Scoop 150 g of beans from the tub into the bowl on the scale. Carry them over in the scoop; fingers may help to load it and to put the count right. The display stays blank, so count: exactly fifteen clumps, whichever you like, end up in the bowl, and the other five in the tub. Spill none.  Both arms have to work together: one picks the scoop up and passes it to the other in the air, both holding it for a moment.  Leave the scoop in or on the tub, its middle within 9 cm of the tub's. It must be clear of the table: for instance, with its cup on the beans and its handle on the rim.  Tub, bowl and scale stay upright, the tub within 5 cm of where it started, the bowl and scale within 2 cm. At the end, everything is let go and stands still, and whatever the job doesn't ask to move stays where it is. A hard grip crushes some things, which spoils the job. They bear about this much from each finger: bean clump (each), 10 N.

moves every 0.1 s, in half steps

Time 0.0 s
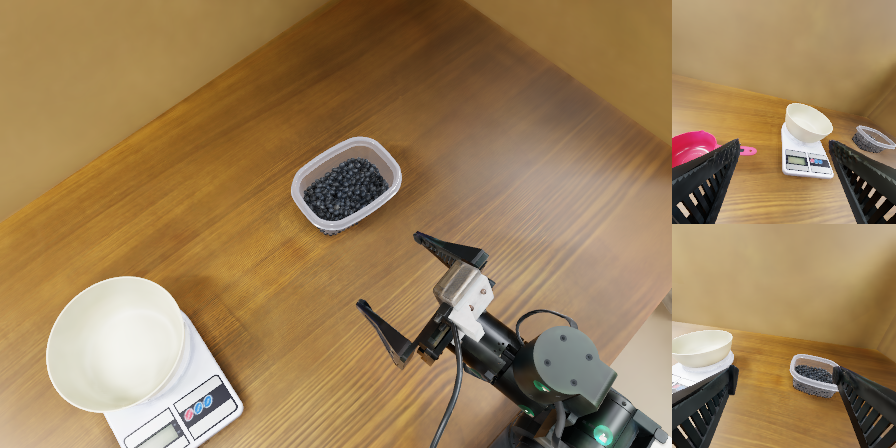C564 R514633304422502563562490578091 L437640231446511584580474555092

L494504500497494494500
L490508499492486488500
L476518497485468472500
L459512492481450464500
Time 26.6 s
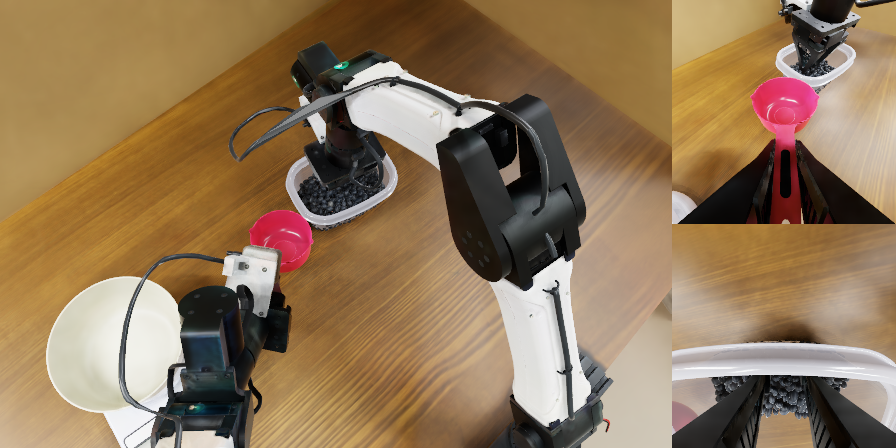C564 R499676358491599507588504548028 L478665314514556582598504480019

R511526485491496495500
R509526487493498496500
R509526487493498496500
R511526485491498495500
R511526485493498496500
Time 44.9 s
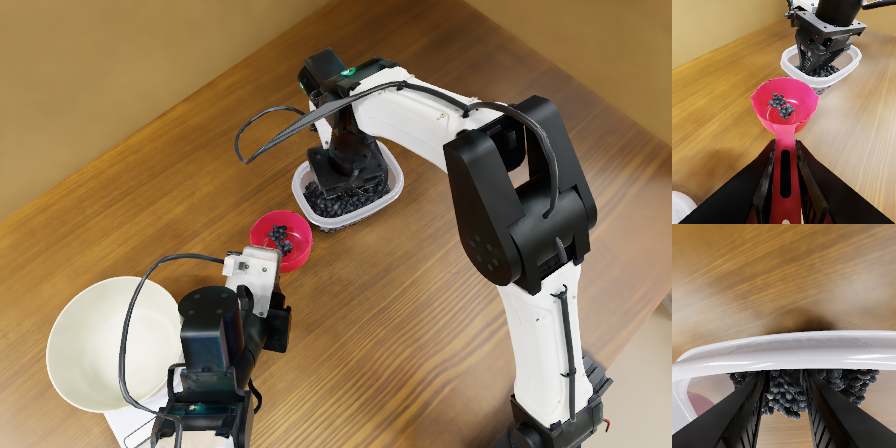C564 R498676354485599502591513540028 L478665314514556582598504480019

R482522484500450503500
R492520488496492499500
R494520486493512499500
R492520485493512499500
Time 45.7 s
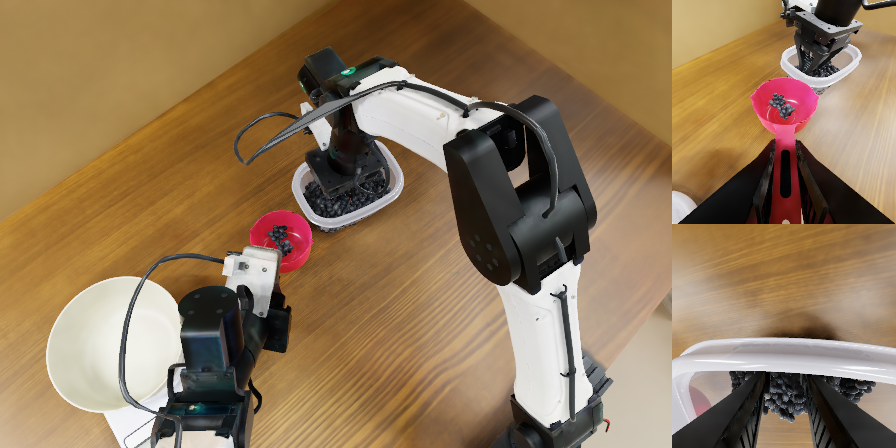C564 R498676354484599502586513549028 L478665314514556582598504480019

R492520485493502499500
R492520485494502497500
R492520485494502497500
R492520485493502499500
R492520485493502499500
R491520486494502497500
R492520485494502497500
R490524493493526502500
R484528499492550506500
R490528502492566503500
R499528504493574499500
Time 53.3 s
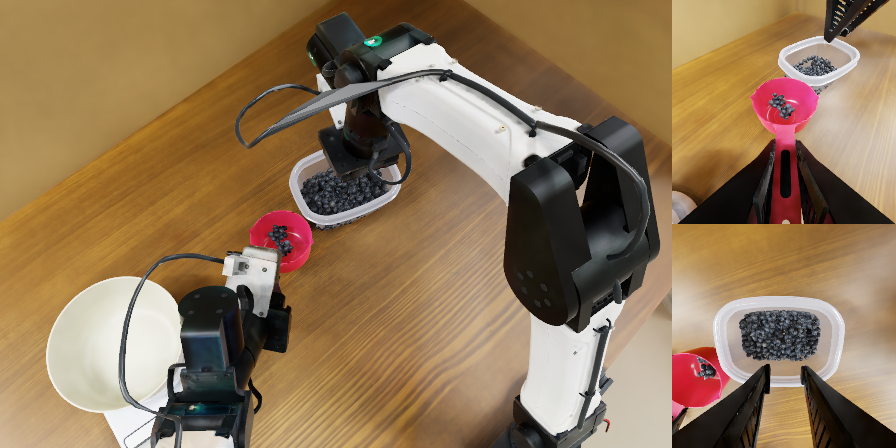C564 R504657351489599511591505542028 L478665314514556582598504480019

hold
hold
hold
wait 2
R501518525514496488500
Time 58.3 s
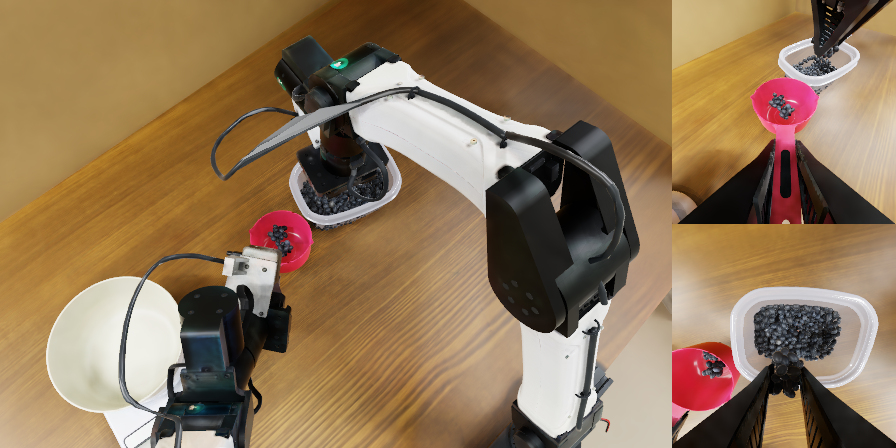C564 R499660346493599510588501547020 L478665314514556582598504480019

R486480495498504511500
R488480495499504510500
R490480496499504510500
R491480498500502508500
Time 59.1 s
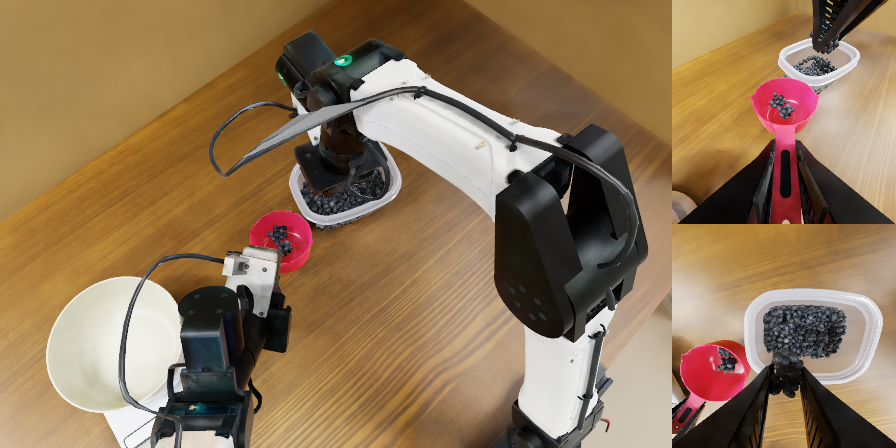C564 R497657345488599510589506546020 L478665314514556582598504480019

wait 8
R491498495499498501500
R481496488499496504500
R456490468496490510500
R431484448494484516500
R415484427488482519500
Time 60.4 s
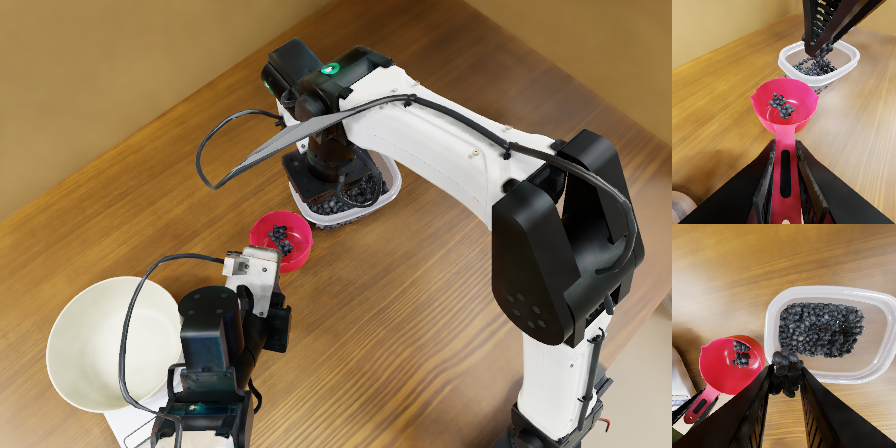C564 R491656340484598507586511550020 L478665314514556582598504480019

R408488416484482521500
R425518428481486512500
R442546445479488505500
R465556470482494499500
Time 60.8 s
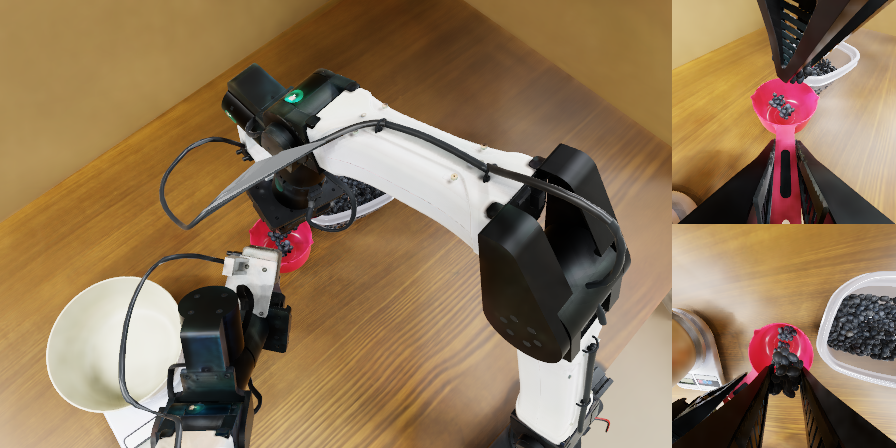C564 R481656329477597498580520556020 L478665314514556582598504480019

R481566485484496494500
R488554492487498494508
R488536495493498496508
R488526495494498497505
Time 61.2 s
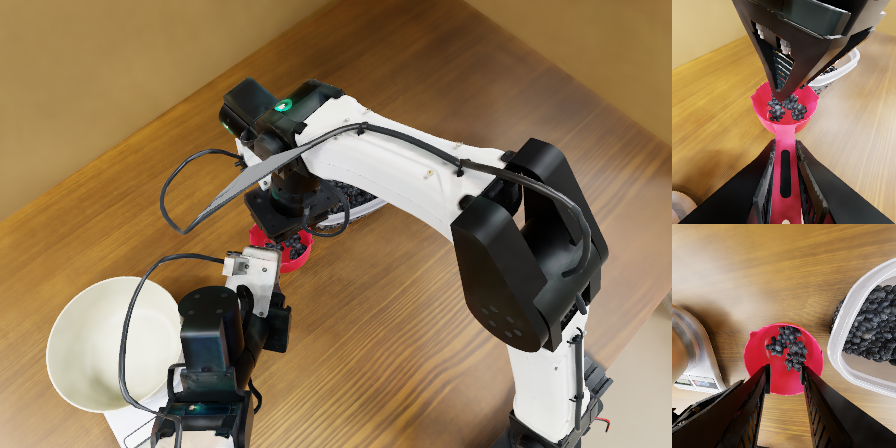C564 R480661328479598494580520556027 L478665314514556582598504480019

R490524496
R489524498
R489524498
R494474497503500506500
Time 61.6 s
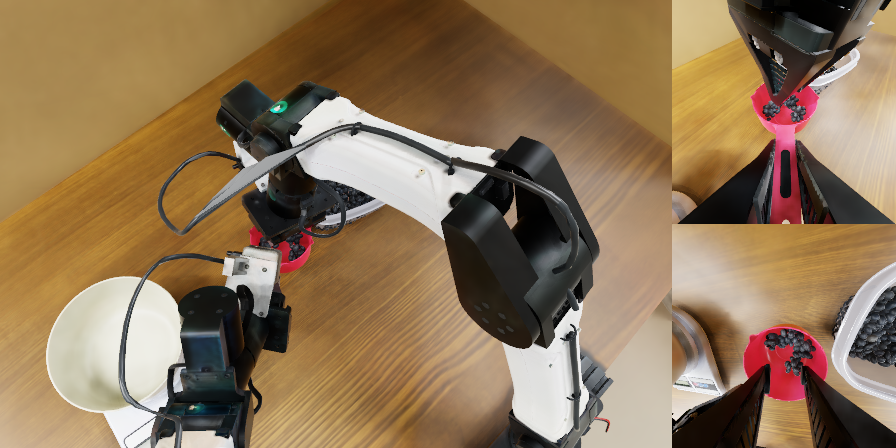C564 R479663328480598493580521556028 L478665314514556582598504480019

R499420501512504516500
R509416514515506516500
R519426523516508512500
R545456546514512502500
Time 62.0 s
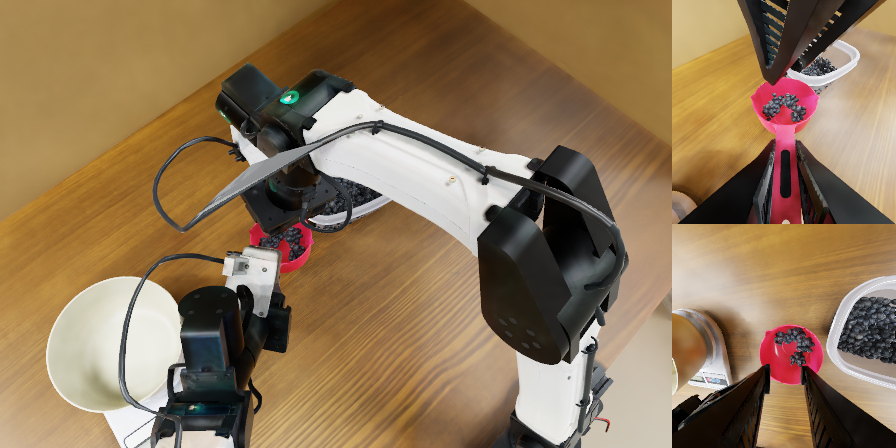C564 R479654329474596498580523556028 L478665314514556582598504480019

R570478569514516494500
R593488588516520488500
R606494591518520484500
R607504584516518479500
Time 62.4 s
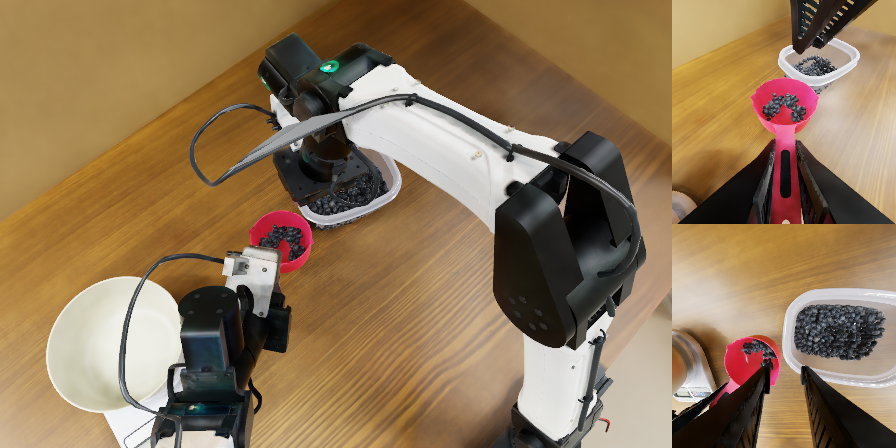C564 R490654341477597505587518547028 L478665314514556582598504480019

R608512577513516477500
R588514558509510478500
R570516542506506481500
R545514525502502486500
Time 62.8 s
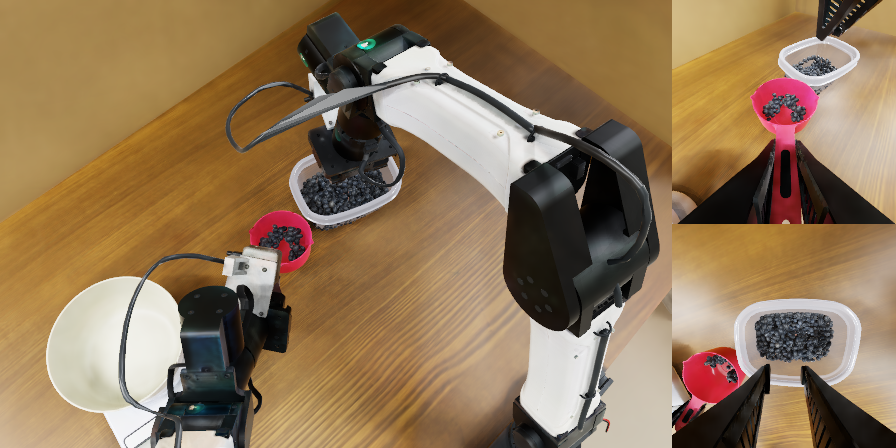C564 R500656350484598510591510541028 L478665314514556582598504480019

R530510514502500489500
R526506510502500491500
R523504510502500491500
R522504509502500491500
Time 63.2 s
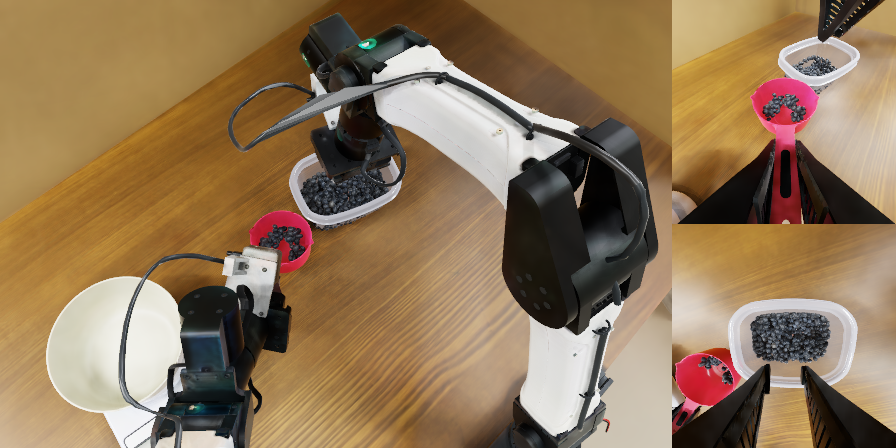C564 R501656350485598511591509541028 L478665314514556582598504480019

R522504509502500491500
R519504506501500493500
R514504505
R507504501
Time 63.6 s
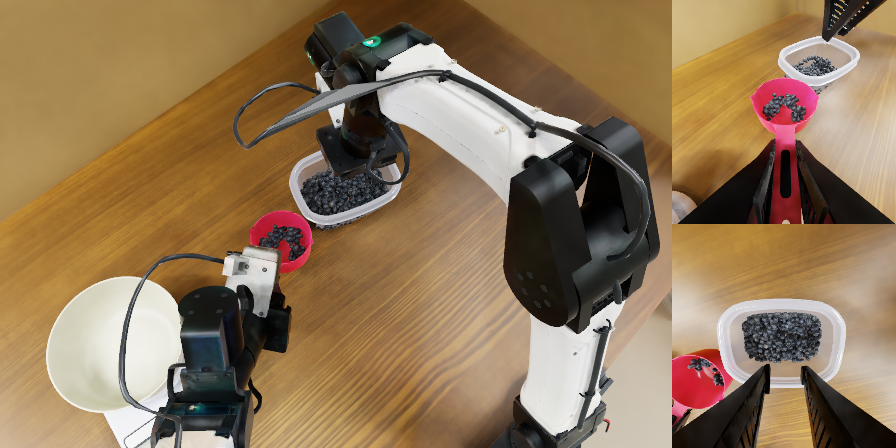C564 R504657352488599512591506541028 L478665314514556582598504480019

hold
hold
hold
R498518509497492497500
R494534519496486496500
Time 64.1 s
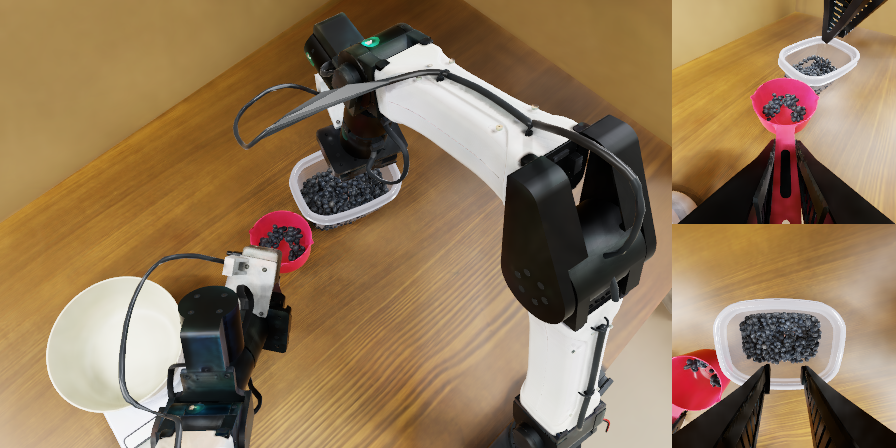C564 R504658352490599511590505543028 L478665314514556582598504480019

R494556522491472492500
R495566520491460489500
R499564510490466491500
R500560500488478492500
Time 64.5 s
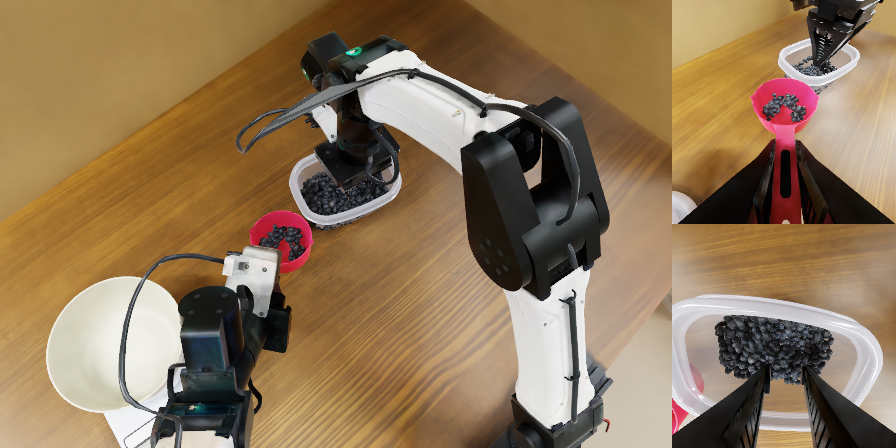C564 R504670353496600502583503556028 L478665314514556582598504480019

R500550497488490495500
R500544497490496496500
R500534497491508498500
R503530494491518498500
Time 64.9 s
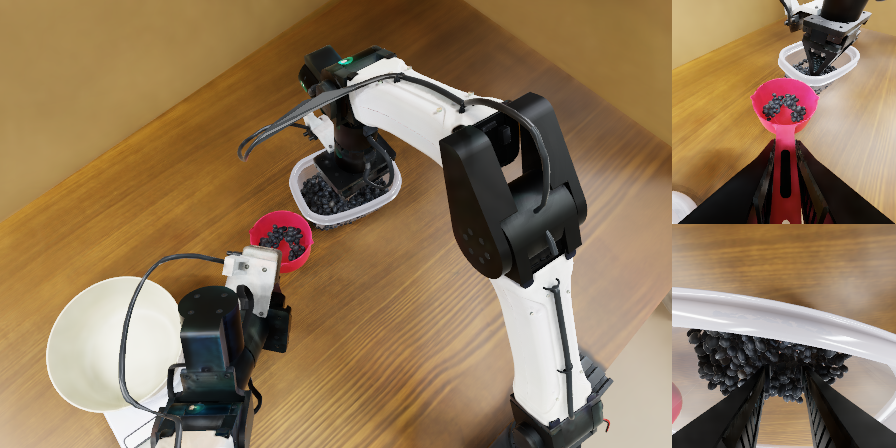C564 R504676353498600498582503558028 L478665314514556582598504480019

R504528493493552499500
R504526490494584497500
R505522488493550499500
R505520488493506499500
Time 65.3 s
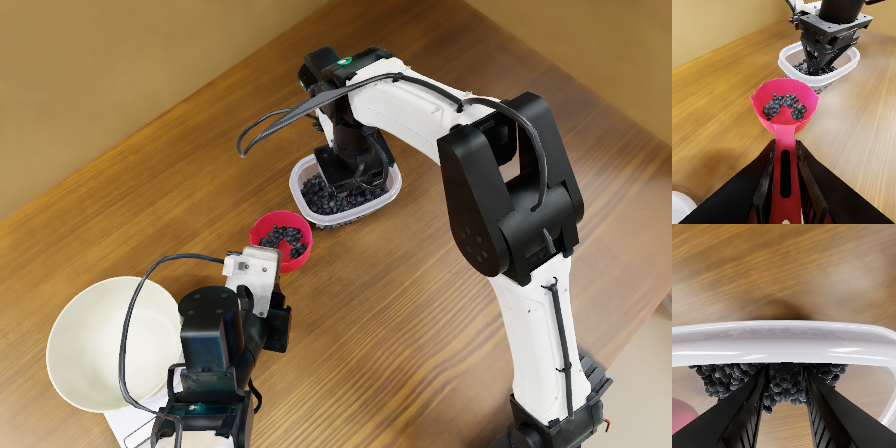C564 R504677355497600499593503537028 L478665314514556582598504480019

R504520487493488499500
R504520487493490499500
R504520487493494499500
R505520488493498499500
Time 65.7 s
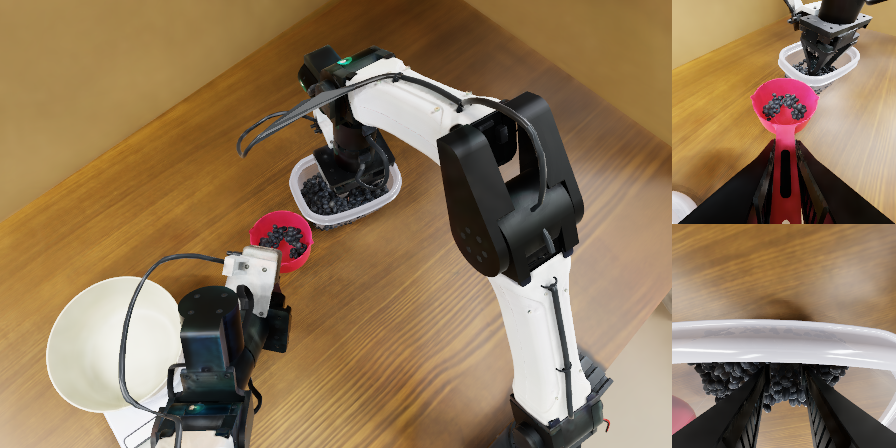C564 R504677355497600499591503542028 L478665314514556582598504480019

R505520488493500499500
R504520487493500499500
R505518488493500499500
R505518488493500499500
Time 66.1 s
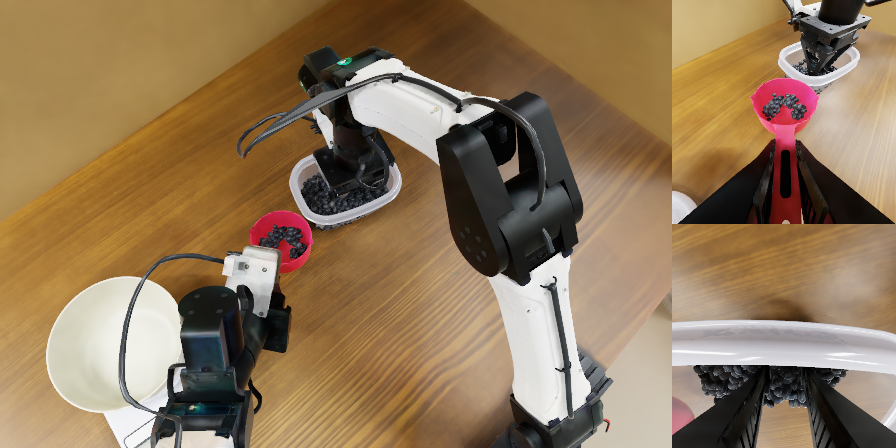C564 R504677355498600499591503542028 L478665314514556582598504480019

R505516488494500497500
R505516488
R505514488
R507514490
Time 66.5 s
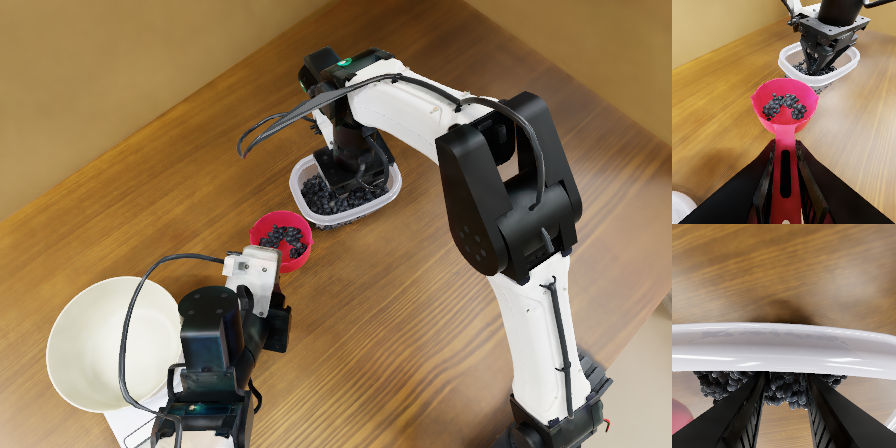C564 R504677355497600498590503542028 L478665314514556582598504480019

R507512490
R505512488
R502508489
R496492496
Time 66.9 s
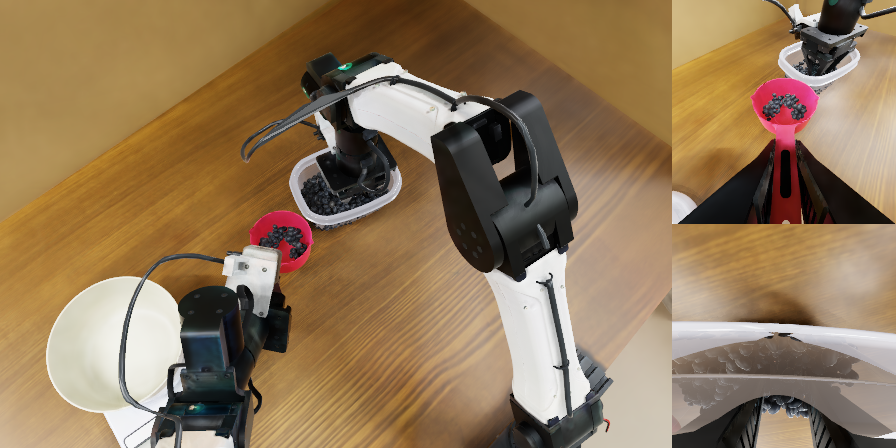C564 R505680354499600496591502542028 L478665314514556582598504480019

R496492496
R497492497
R497492497
R499492499
R499492499
R499494499
R499494499
R499494499
R499494499
R497494500
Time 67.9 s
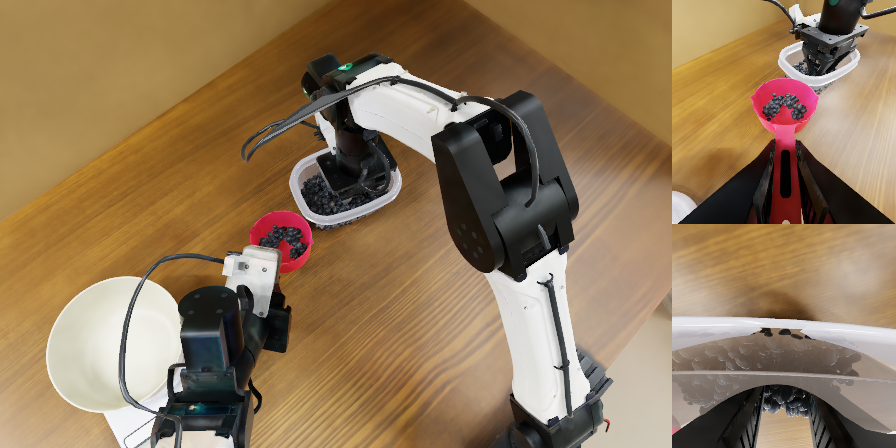C564 R505680354499600496591502542028 L478665314514556582598504480019

R497494500
R497494500
R499494501
R497494503501500501491
R497494503501500501491
R496496504501500501495
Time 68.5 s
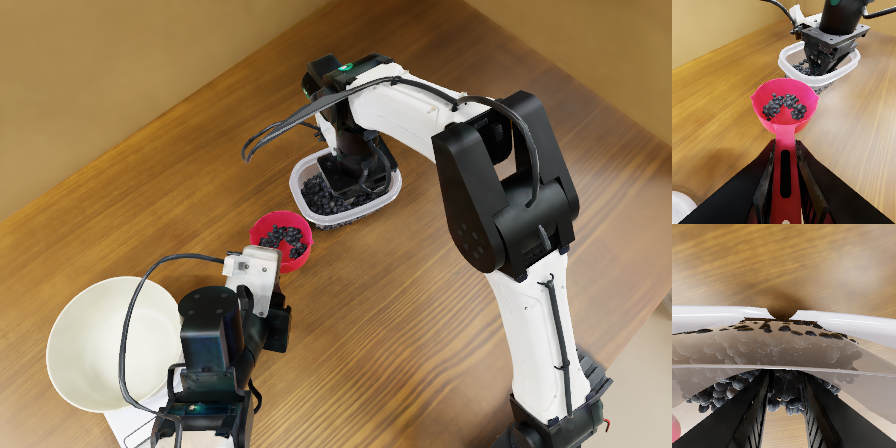C564 R505680353500600495591502542021 L478665314514556582598504480019

R496496504
R496496504
R496496504
R493472510509500505500
R489448515513500509500
R485410516522500515500
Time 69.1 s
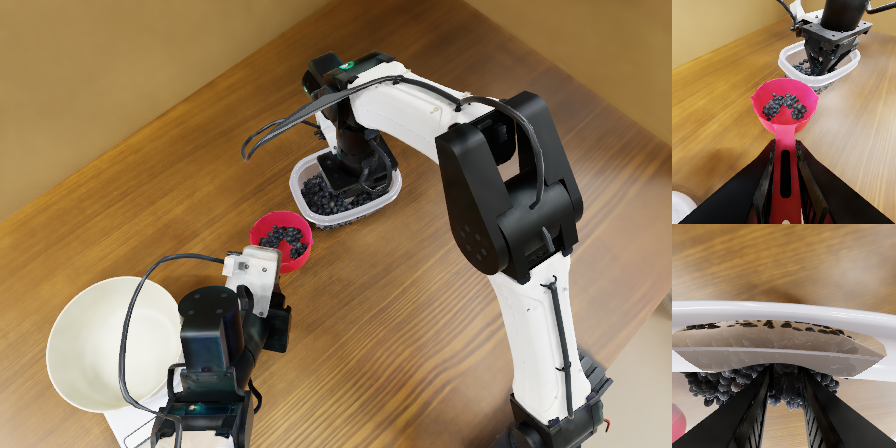C564 R505677353498600497591503542021 L478665314514556582598504480019

R480382519529500519500
R467380492528496517500
R456394462522494515500
R457438450512492508500
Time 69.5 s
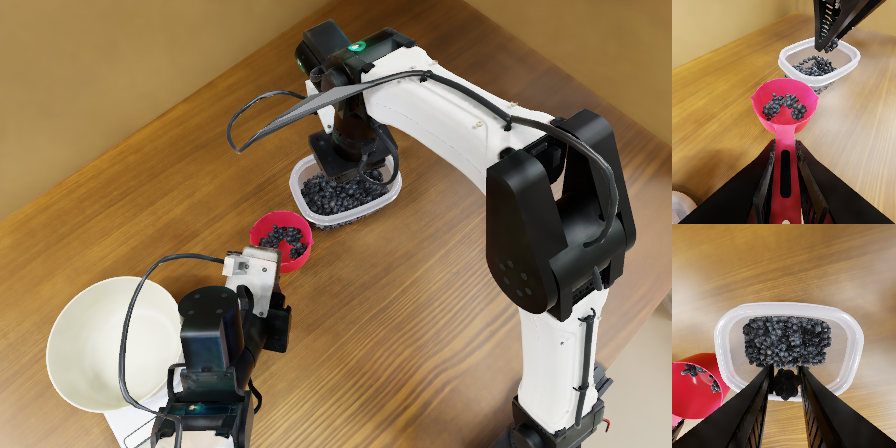C564 R500659350489599509589506545021 L478665314514556582598504480019

R468472455504496504500
R486492477
R495496493
R497490503
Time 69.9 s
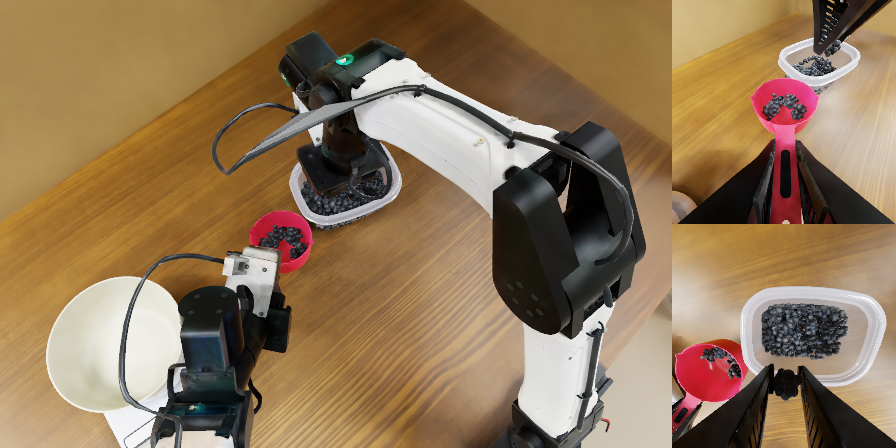C564 R498658345488599508588507546021 L478665314514556582598504480019

R499490504
R499490504
R497488506
R497488506
R497490506
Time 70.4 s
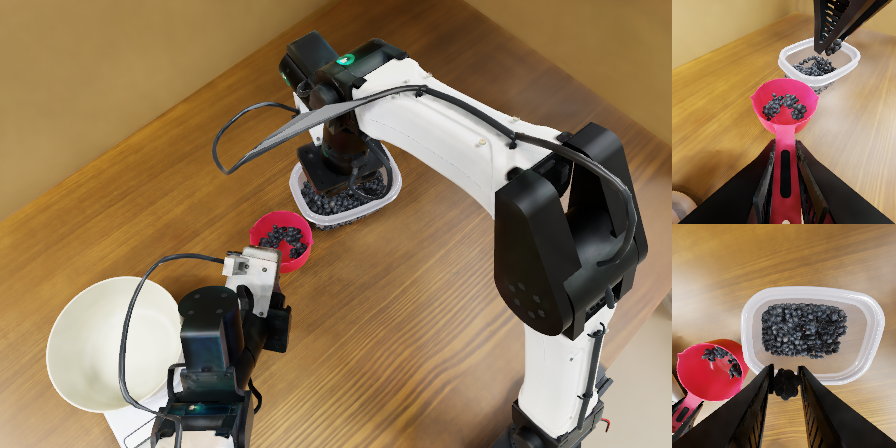C564 R498658345488599508589507546021 L478665314514556582598504480019

R497494506
R497496503
R497498503
R499498504
R499498504
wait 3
R491496495500498500500
R481494488500496503500
R456490468498492509500
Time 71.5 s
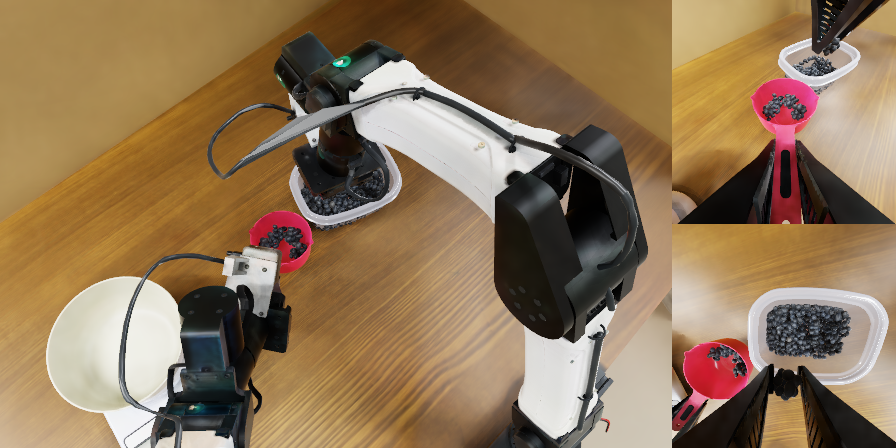C564 R496657344487599509588507547021 L478665314514556582598504480019

R437486453494490513500
R421486433488486519500
R414488422483484522500
R428514431480486516500
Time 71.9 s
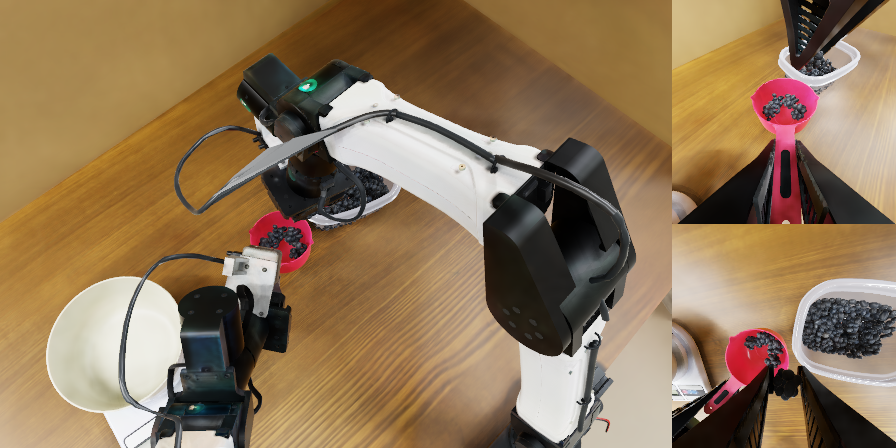C564 R485656334480598503583515554021 L478665314514556582598504480019

R441540443476490508500
R466552466480494501500
R481562480481496494500
R491550489486498495507
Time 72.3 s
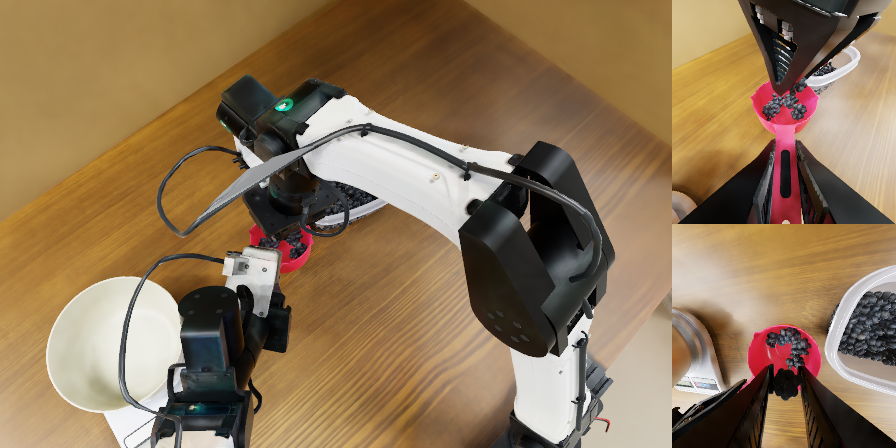C564 R480660329479598497581519556022 L478665314514556582598504480019

R493536493489500498507
R494524495490500499505
R494524495491500498500
R494524495491500498500
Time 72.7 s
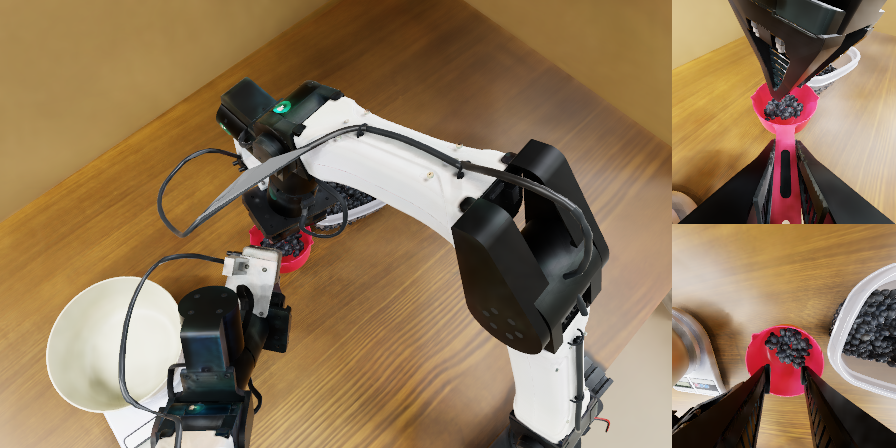C564 R479661329479598496581520556028 L478665314514556582598504480019

R496524496491500498500
R497474500499502507500
R500420503509504517500
R508416515513506515500
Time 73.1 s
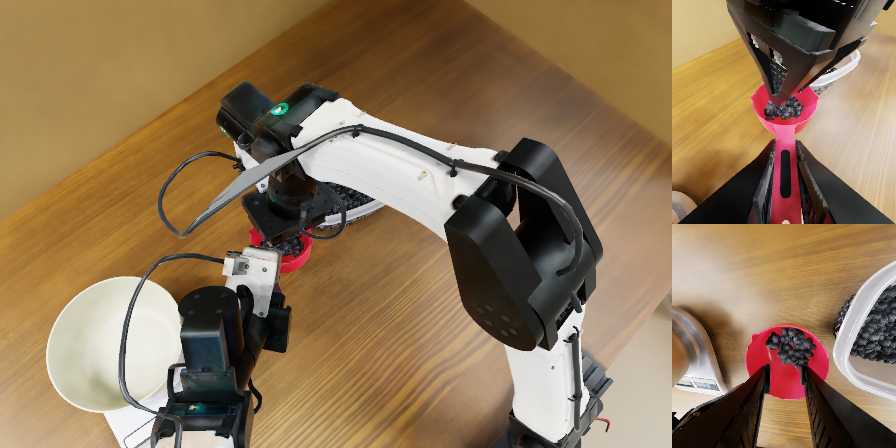C564 R479660328478597494581522555028 L478665314514556582598504480019

R517424526516506512500
R541450551516512504500
R568470573517516496500
R592478589518520489500
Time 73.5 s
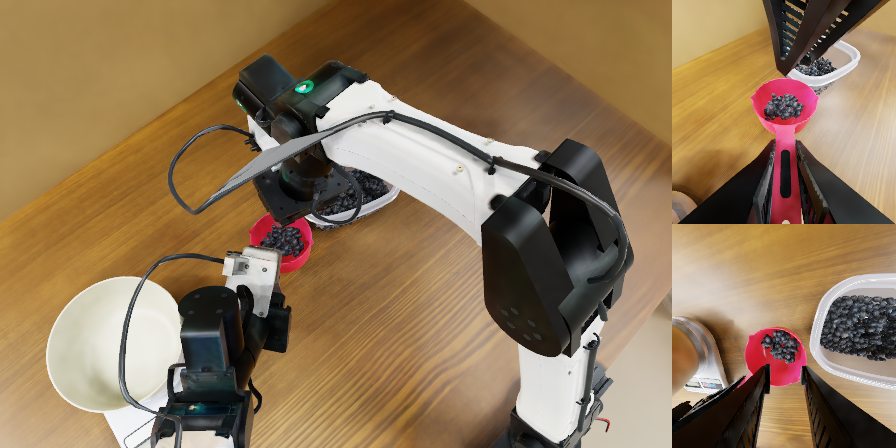C564 R484655334475597500584521550028 L478665314514556582598504480019

R602484593519518485500
R603494586518516481500
R601500579516514479500
R582502561513510482500
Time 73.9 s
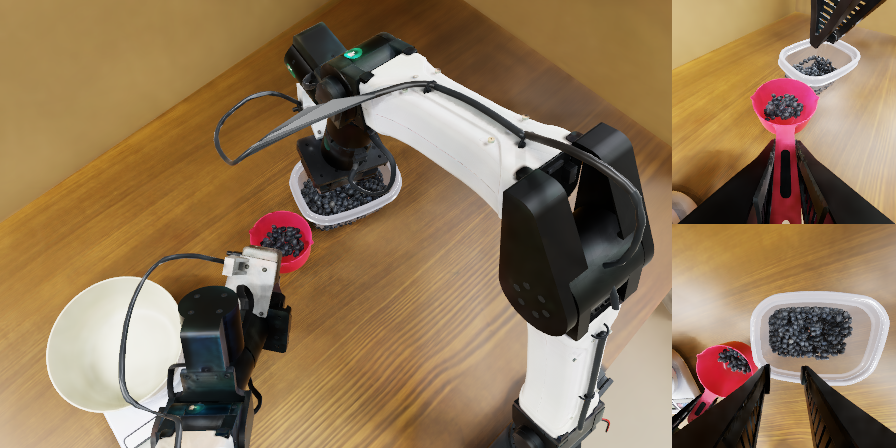C564 R498656347482598508590513542028 L478665314514556582598504480019

R566504547509506484500
R542504528506502487500
R526504519504498490500
R520502513504498493500
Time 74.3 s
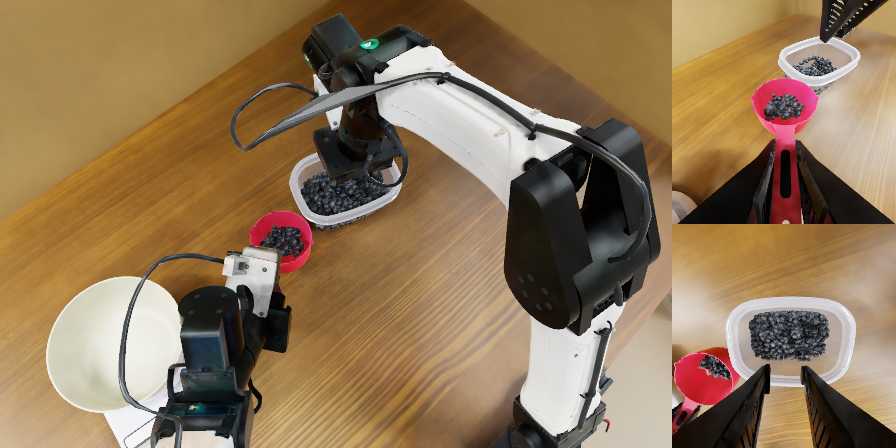C564 R502657350486598510591509540028 L478665314514556582598504480019

R519502512504498493500
R519500512504500493500
R519500512503500494500
R515500511
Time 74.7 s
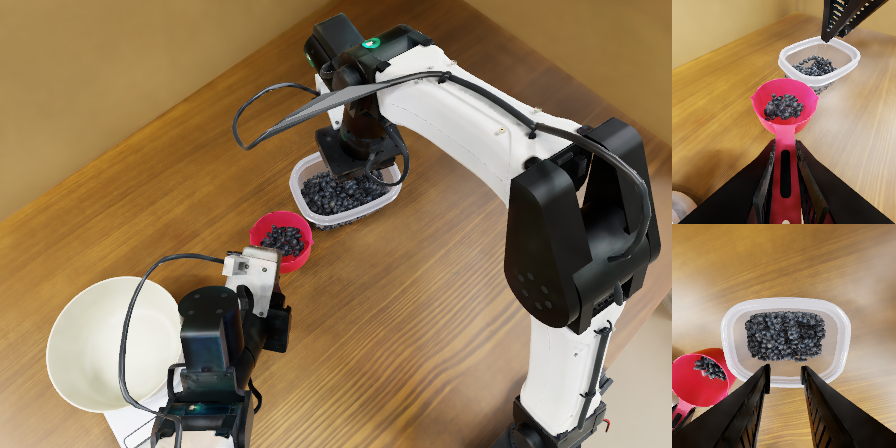C564 R503657351487599511591508540028 L478665314514556582598504480019

R510500507
R503500503
hold
hold
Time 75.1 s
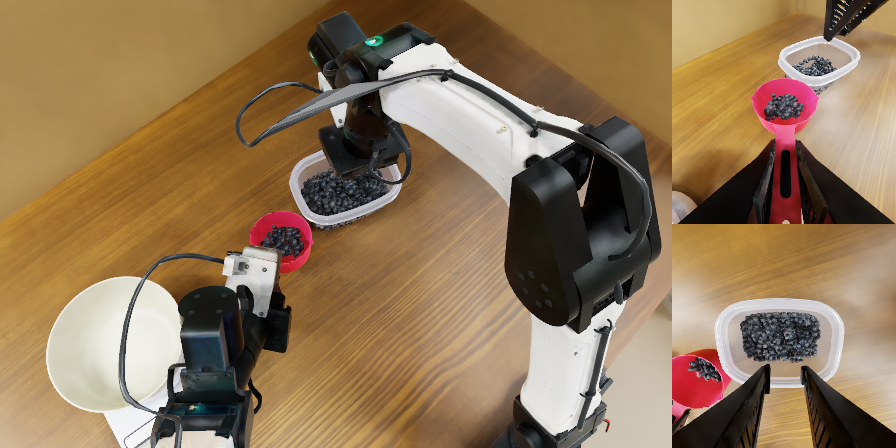C564 R504657352488599511591506540028 L478665314514556582598504480019

hold
R493518523510500495500
R485534546518500492500
R484558553519500488500
R489570544515500484500
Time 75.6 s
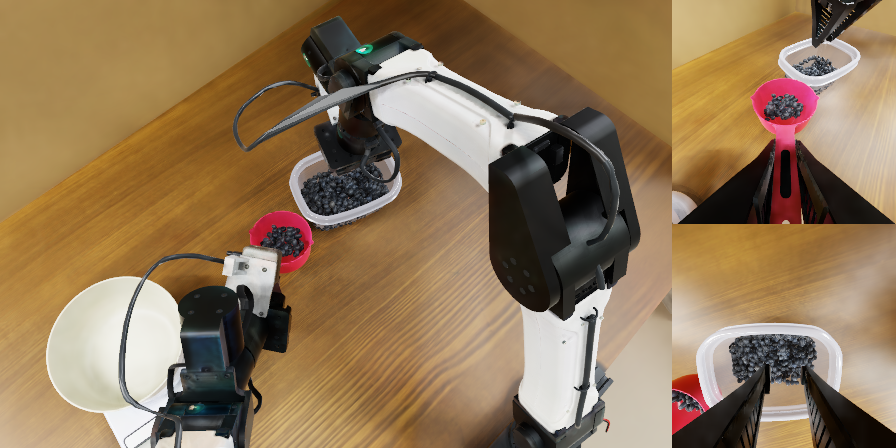C564 R503663359492598519592500540028 L478665314514556582598504480019

R494570519504500484500
R497568497495498485500
R499556489492498488500
R497548489494498492500
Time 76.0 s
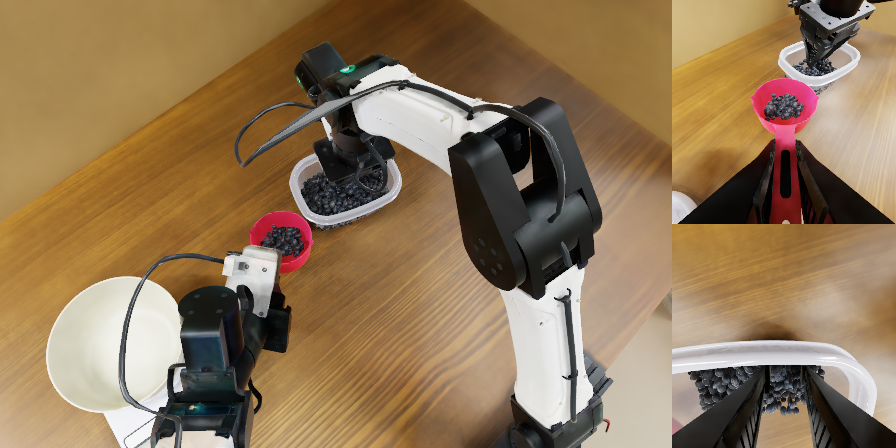C564 R504674360499599517592494539028 L478665314514556582598504480019

R494536489494498495500
R492532488496498496500
R492530488494498497500
R494526486
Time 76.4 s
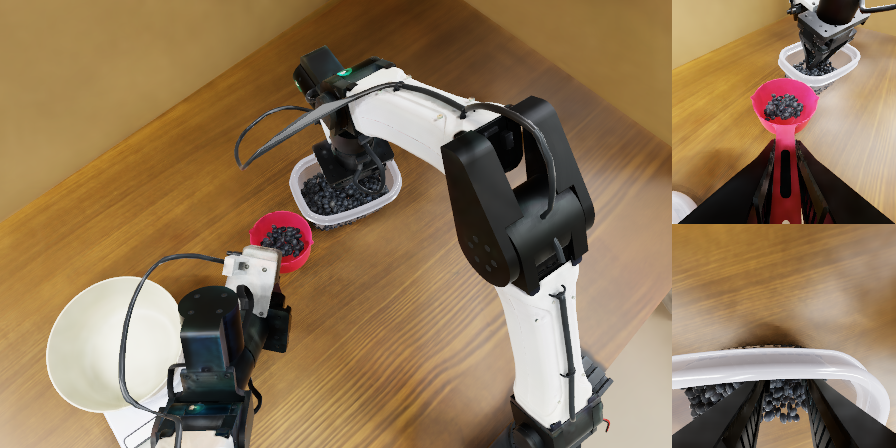C564 R504676361501599516592493540028 L478665314514556582598504480019

R494526486
R495526485494498497500
R495526485494498497500
R495526485494498497500
R495524485494498497500
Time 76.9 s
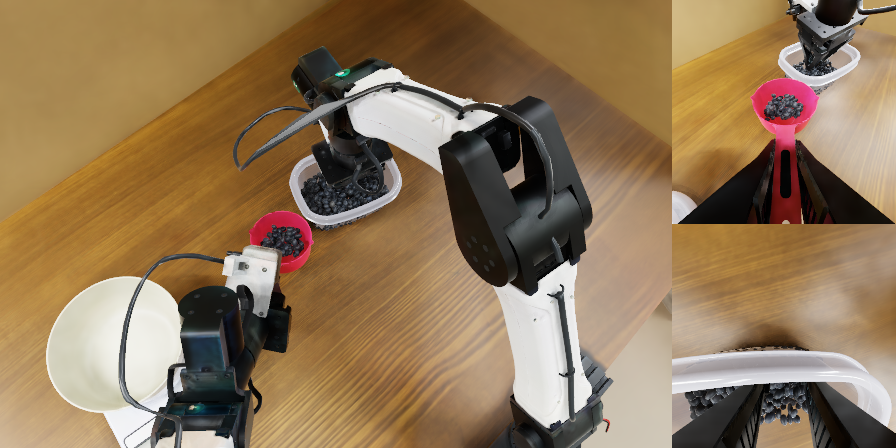C564 R504676361502599517591491540028 L478665314514556582598504480019

R495524485494498500500
R499522486493500499500
R501522484493500499500
R502518483493500499500
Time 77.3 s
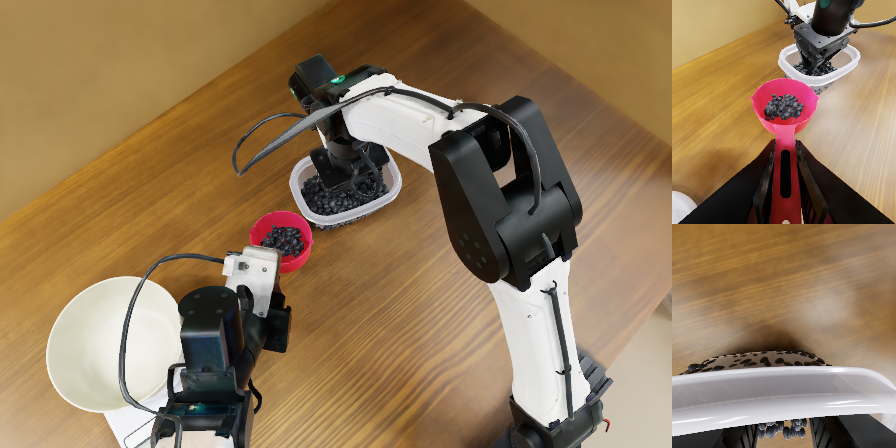C564 R503680361503599516591491540028 L478665314514556582598504480019

R501498487
R501500487
R502498489
R501498490
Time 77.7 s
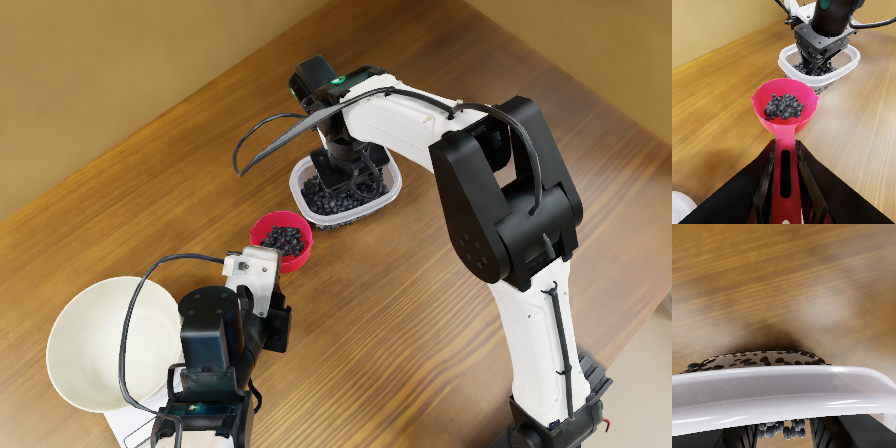C564 R503680360503599516591491541028 L478665314514556582598504480019

R500498492
R500498494
R497498497
hold
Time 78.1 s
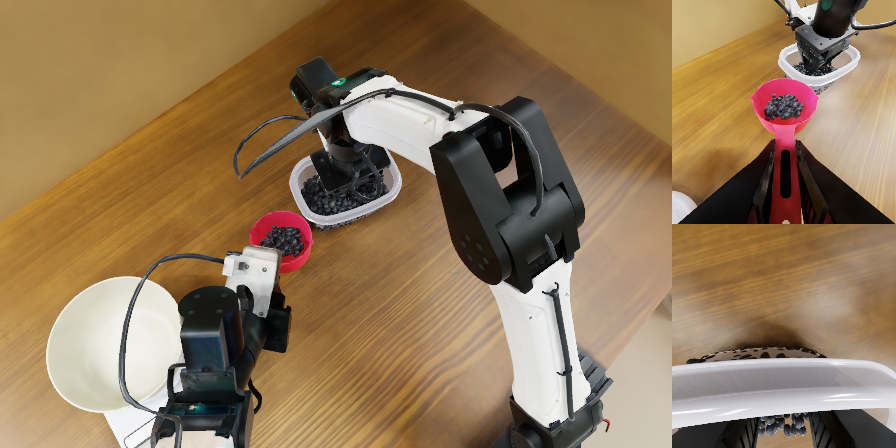C564 R504680359503599515591491541028 L478665314514556582598504480019

R497496500
R497496500
R499496501
R499496501
R499496501
R499496501
R499496501
R499496501500500503491
R499496501500500503491
R500496503500500500495
R504496504
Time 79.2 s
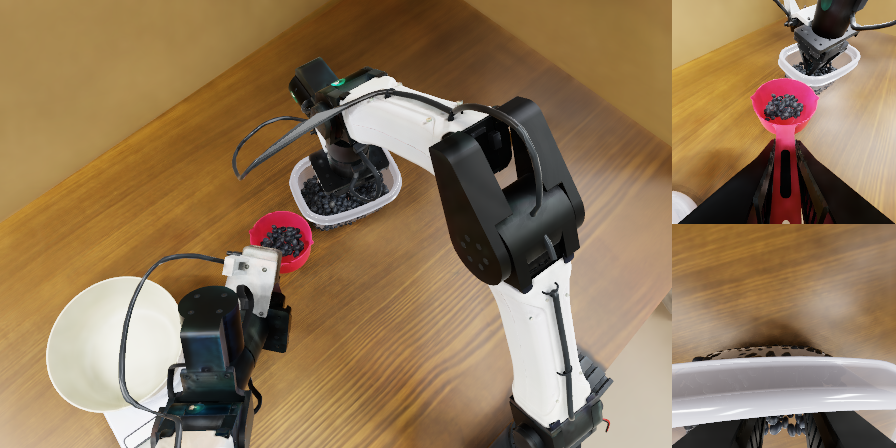C564 R503680359501599514591493541020 L478665314514556582598504480019

R503496506
R503496506
R501472511509500502500
R495448517513502506500
R489412515519500512500
R482378514523500519500
R472372477512496522500
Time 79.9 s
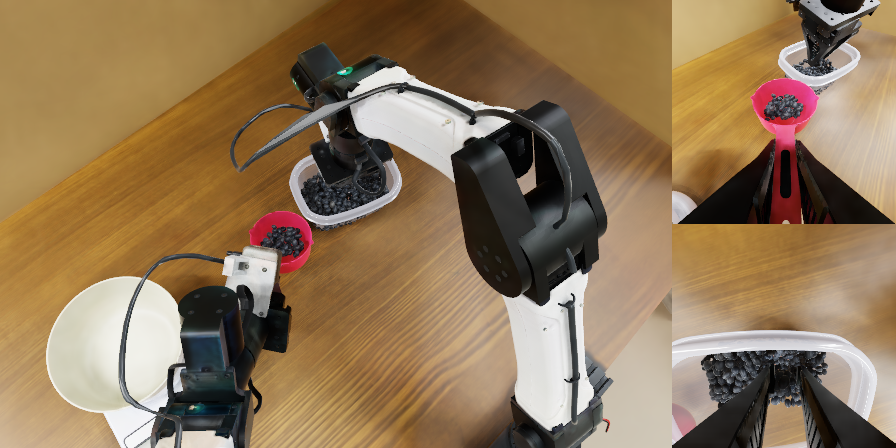C564 R503669358497598518591495541019 L478665314514556582598504480019

R463384437500492521500
R461426427489490517500
R465460438485492513500
R479484467489498509500
